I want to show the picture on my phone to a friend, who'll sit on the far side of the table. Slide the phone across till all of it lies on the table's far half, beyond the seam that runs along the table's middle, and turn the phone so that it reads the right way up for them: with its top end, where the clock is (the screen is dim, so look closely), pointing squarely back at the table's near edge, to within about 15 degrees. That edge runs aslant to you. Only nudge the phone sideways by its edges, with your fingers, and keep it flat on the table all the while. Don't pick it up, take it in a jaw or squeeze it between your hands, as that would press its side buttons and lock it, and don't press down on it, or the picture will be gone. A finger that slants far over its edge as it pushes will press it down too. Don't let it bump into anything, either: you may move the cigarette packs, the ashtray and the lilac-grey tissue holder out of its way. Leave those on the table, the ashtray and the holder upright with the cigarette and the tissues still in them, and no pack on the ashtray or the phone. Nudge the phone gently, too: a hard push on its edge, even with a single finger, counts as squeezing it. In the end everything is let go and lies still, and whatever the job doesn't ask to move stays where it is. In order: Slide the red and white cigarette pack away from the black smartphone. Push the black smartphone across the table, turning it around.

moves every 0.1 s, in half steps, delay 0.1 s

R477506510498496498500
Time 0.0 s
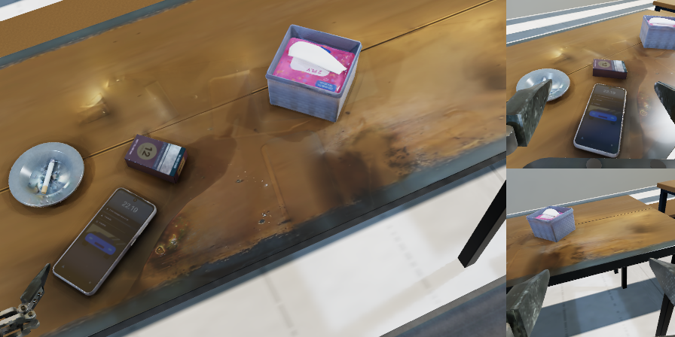C559 R580676321474529592596502527089e586684165 L416677324531530590595494469088e400684171

R456510522496492498500
R435514530496488496500e562480526
R430514531496486496500e575470532
R433516525494486495500
R435514528496488496500
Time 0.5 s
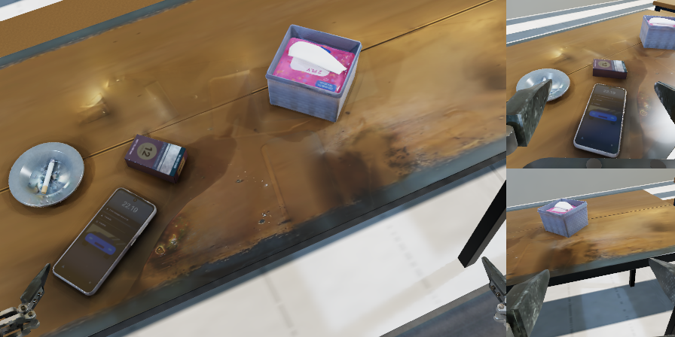C559 R568679327469533589594500533089e596681170 L416677324531530590595494469088e400684171

R433514529496488496500e565478553
R431516529494486495500e576466560
R431518529495484491500
R430518533495486493500
R432518531494488495500e554478582
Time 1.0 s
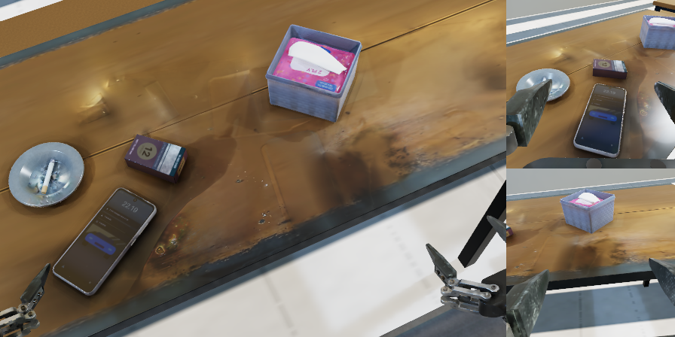C559 R552682334461537584590497543089e609677184 L416677324531530590595494469088e400684171

R432516531496488496500e556468584
R432518531497486492500
R432516531495486493500
R434516533494488495495e521490593
R434514535496488496495e519486592
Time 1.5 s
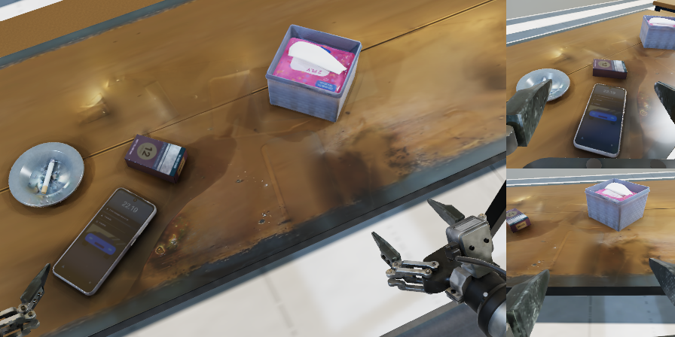C559 R536686341454543578585496552088e617675204 L416677324531530590595494469088e400684171

R436516534497486494500
R434516531497488494500
R432514533496488496500e487506587
R430514531494488495500e491496588
R438514536497488494500
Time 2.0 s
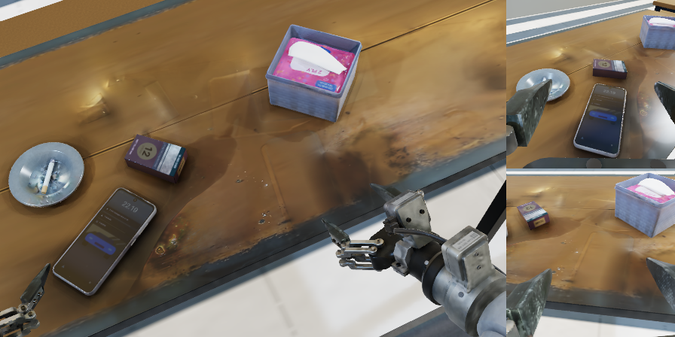C559 R520690349448547571579494561085e616676225 L416677324531530590595494469088e400684171

R434514535497488494500
R434516533494488495500e491474590
R436516534495488493500e489468589
R436514536497488494500
R434512533496488496500
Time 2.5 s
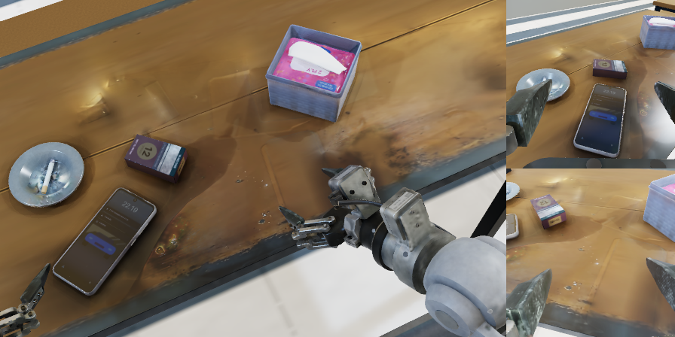C559 R504694356444552564572494569085e613672246 L416677324531530590595494469088e400684171

R434516533497488494500
R434518533495488493500e468470579
R434518531495488493500e466470575
R436516536497488494495
R434514535496488496495
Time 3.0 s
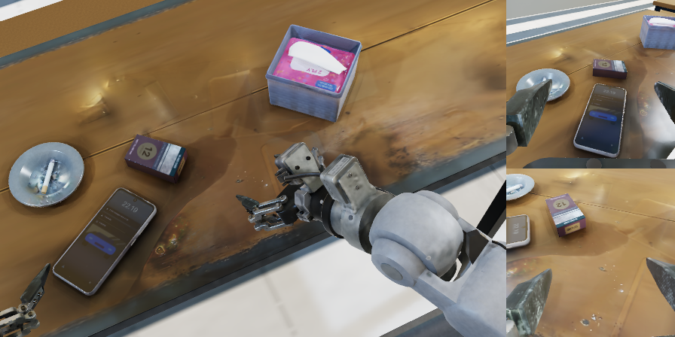C559 R488698364440557555564493577084e605667264 L416677324531530590595494469088e400684171

R436514536496490496500
R438516534497490494500e455460568
R436518534495488493500e453450570
R438514536497488494500
R438514538497488494500
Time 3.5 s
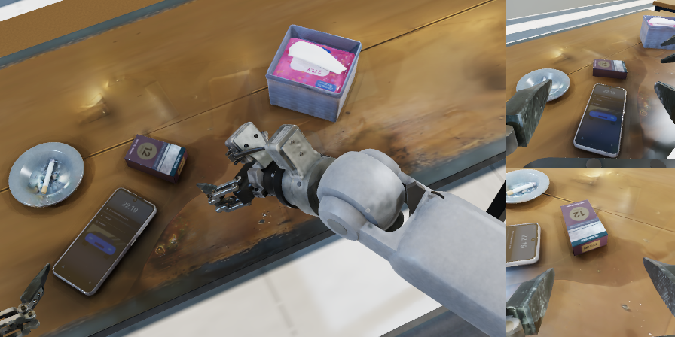C559 R471701371437562546555494583080e593660279 L416677324531530590595494469088e400684171

R434516535497488494500
R436514538497490494500e436450556
R436514538496490496500e434444554
R442514540499490492500
R446514535499490494500
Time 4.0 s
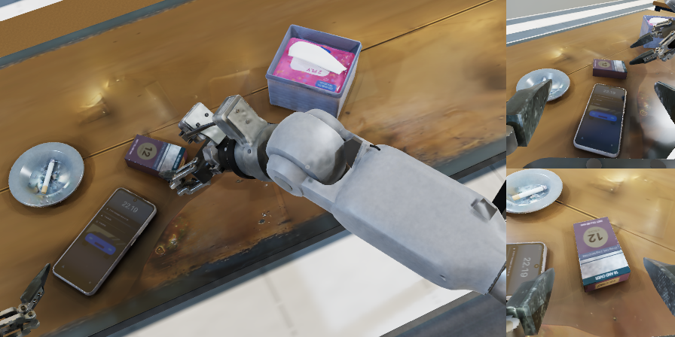C559 R455705378435566537546496589080e577651292 L416677324531530590595494469088e400684171

R463508524498494496500
R474508521498496496500e460464522
R474508519e460462520
R474506519500494496500
R478506516
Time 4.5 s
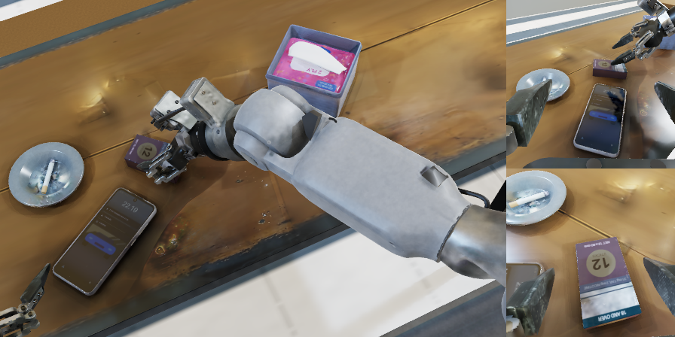C559 R446707383435569532541496591080e565644298 L416677324531530590595494469088e400684171

R484504516
R487502511500498498500
R487502507e477476508
R487500511500498498500e477474510
R491504511
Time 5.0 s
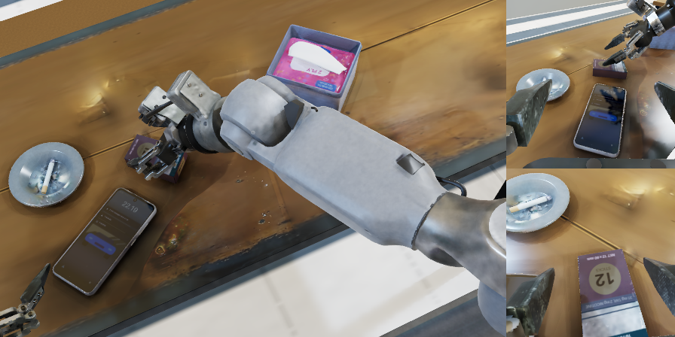C559 R441708385435570530538497592080e558641299 L416677324531530590595494469088e400684171

R489502511500498500500
R493502505
R499500506
hold
hold
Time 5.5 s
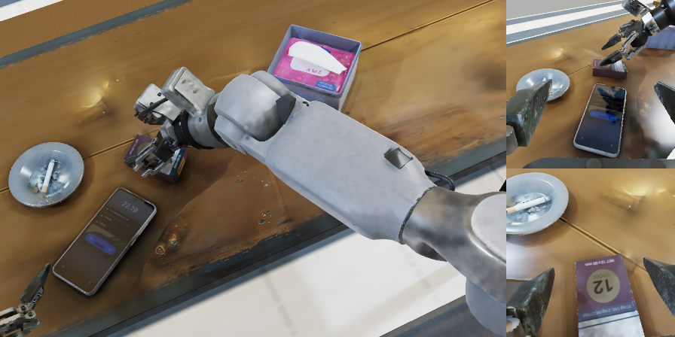C559 R440709386435570529537497593080e555640300 L416677324531530590595494469088e400684171

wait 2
R498508500
R500516500
R500526500
R500530500
R500526498
R500520498
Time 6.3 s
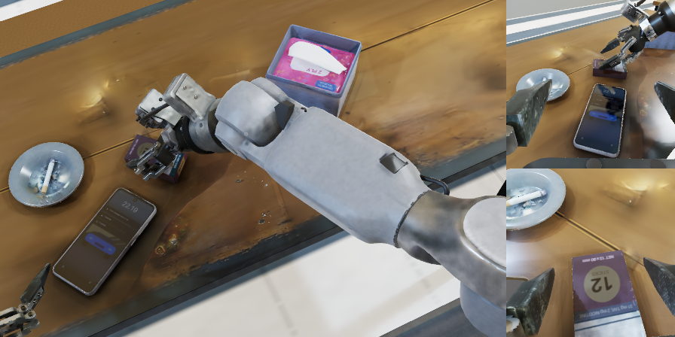C559 R440713387435570529537496593080e554641300 L416677324531530590595494469088e400684171

R500518500e494496501
R500518500e494496501
R504516500
R502510502
R500512500
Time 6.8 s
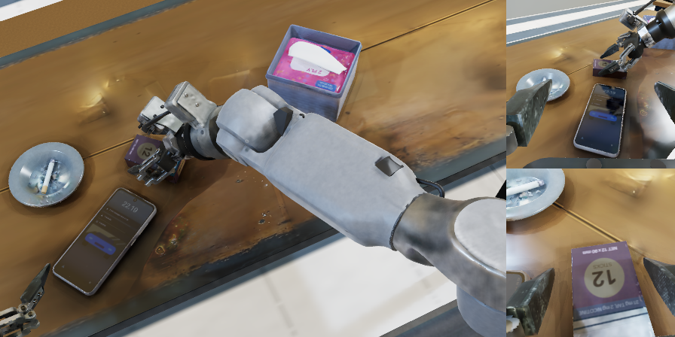C559 R440716387435570529537497593080e552642300 L416677324531530590595494469088e400684171

R500510500500500498460
R500506498500500498460
R500502500500500500468
R502500500500500500487
R502500500500500500492
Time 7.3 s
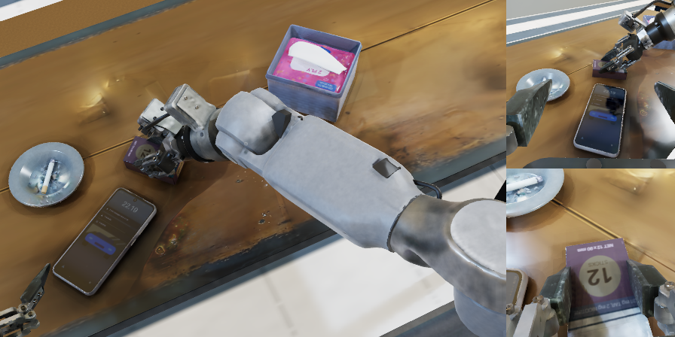C559 R440718387435570529537496593048e553642300 L416677324531530590595494469088e400684171

R502502500500500500492
R500502500500500500492
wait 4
R513494495
R525488491
R546482485
R558480480
R567484477
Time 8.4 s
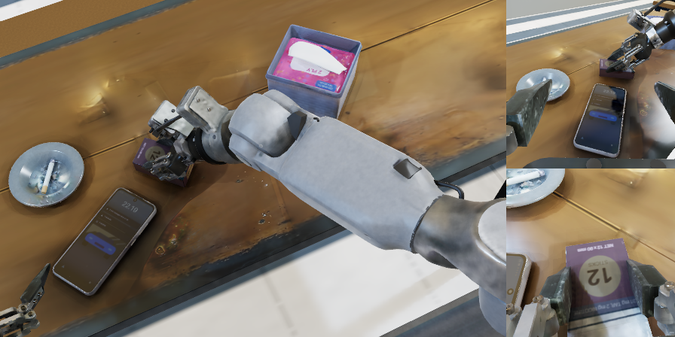C559 R446716384435570529537496593048e560641299 L416677324531530590595494469088e400684171

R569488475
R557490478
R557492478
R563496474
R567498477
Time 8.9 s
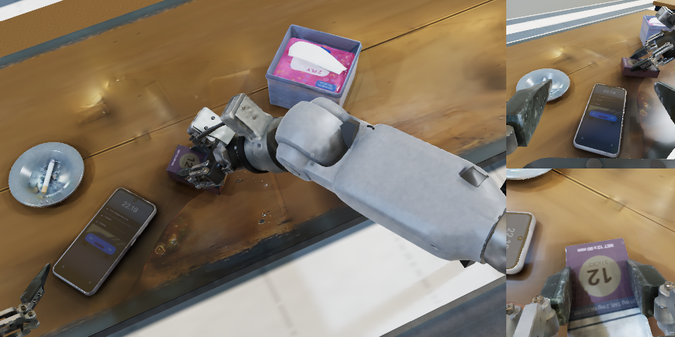C559 R461714379435570529537496593046e576639295 L416677324531530590595494469088e400684171

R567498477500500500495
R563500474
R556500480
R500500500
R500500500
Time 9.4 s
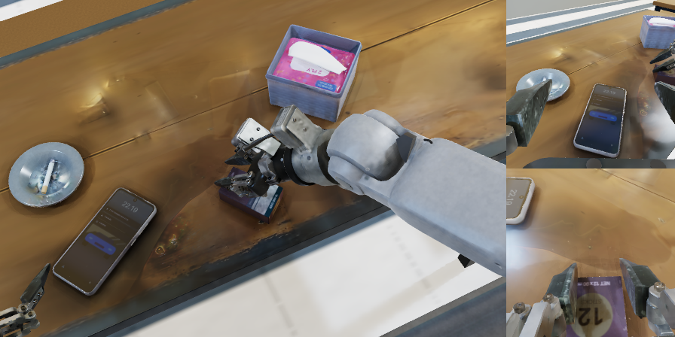C559 R475714375435570529537496593040e590638290 L416677324531530590595494469088e400684171

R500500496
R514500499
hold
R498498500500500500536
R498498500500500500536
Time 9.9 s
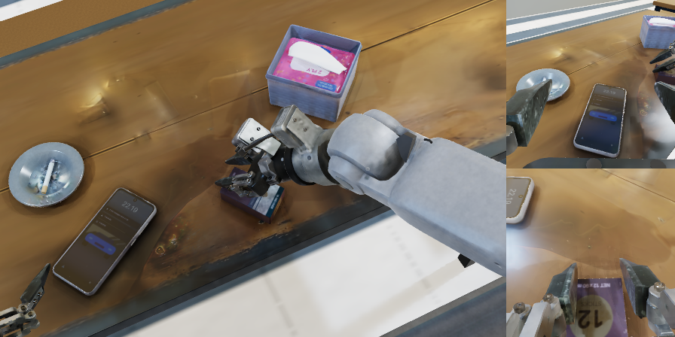C559 R475715374435570529537496593044e590638290 L416677324531530590595494469088e400684171

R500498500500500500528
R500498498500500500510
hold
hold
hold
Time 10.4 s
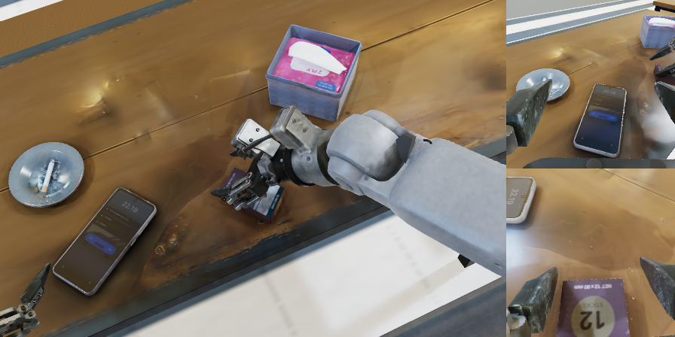C559 R475715374435570529537496593075e590638290 L416677324531530590595494469088e400684171

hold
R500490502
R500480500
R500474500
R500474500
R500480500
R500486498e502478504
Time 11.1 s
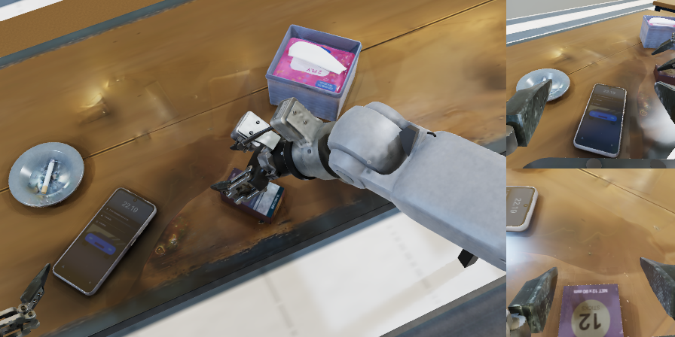C559 R475710374435570529537496593075e590636290 L416677324531530590595494469088e400684171

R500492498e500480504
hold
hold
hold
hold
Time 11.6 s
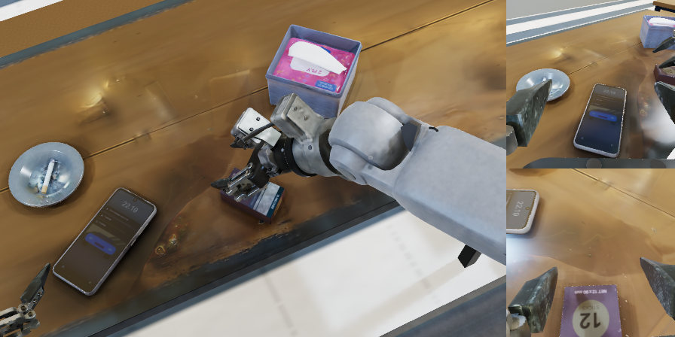C559 R475709374435570529537496593075e592633290 L416677324531530590595494469088e400684171

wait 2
R523492494500506502500 L500516500494496501490
R547486489500514502500 L500532502486494503490
R568482485500518502500 L506538503484494502478e462472502
R570480479500518502500 L506538503483492504483e451464503
R566482481500516500500 L506542499483494504488
R564482480500516500500e553482457 L508542499482494502479
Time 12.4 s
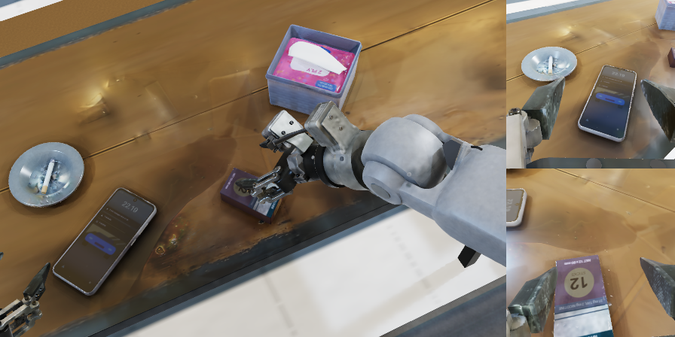C559 R488705372438569538549496587075e602632282 L415685324524542588597493477066e393680172

R567480479500516502500e551480455 L506542501482492502482e446464519
R572478479500516502500 L508542501481492504487e425442525
R545486489500510502500 L506532499487496505500
R543486488500512500506 L506532499488498503482
R556482484500516500506 L504540498484494502483e446458535
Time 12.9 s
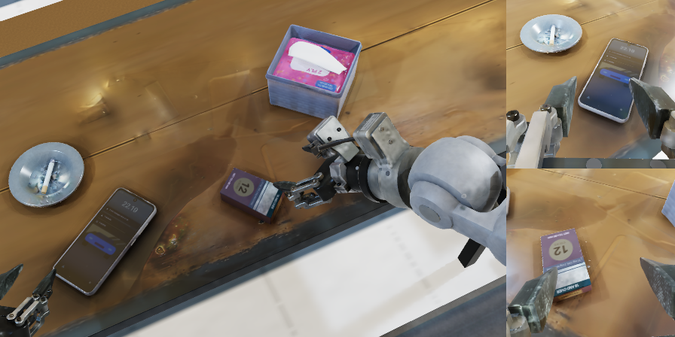C559 R503700368442568545560497580076e613629272 L416694324517554582599493484046e382672177

R572478481500518502505 L502546502481492504487e435450550
R546486487500510502500e528478467 L504532500488496503500
R546488487500510500500e524478466 L502530500488496503483
R558482486502514500500 L500538500484492502483e463476550
R574480483502518502500 L502544502481492504487e457470562
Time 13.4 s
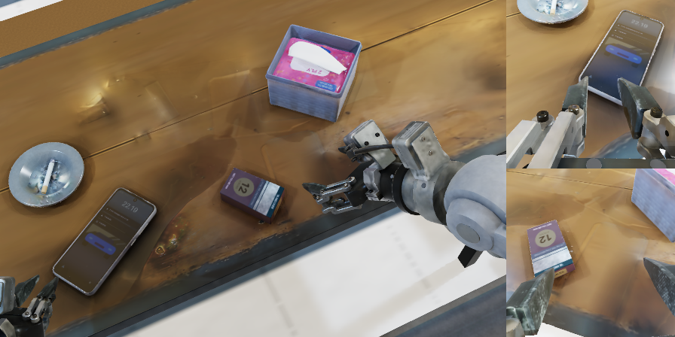C559 R516696365447567553569498572081e621626263 L416703324511565575599493492023e372665185

R546488487500512502500 L502528502490496503500
R543484488500512502500 L502522502492496503491
R554478485500514502500 L500526502490494503492e469464547
R572476485502518500500 L504528504488496503495e460448558
R545484489500512500500 L498518502492498503500
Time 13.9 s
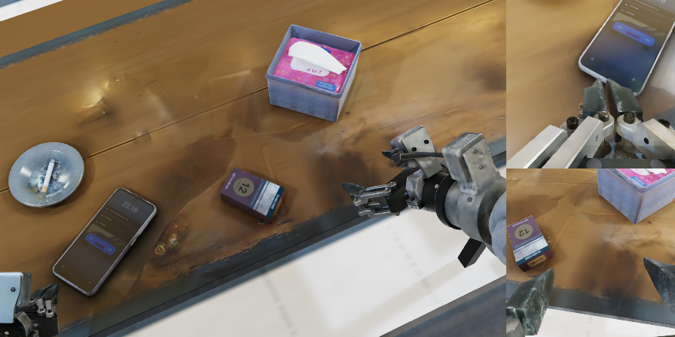C559 R530692362454566560578499562081e627625251 L416710324505573568600495498005e365659197

R544486486500510500505 L500512502496498502495
R558482486500514500505 L500510500496498500495e479456530
R576478484500520500500 L500512500496498500500e472440537
R545486489500512500500 L494508501
R543486488500510502500 L500506498
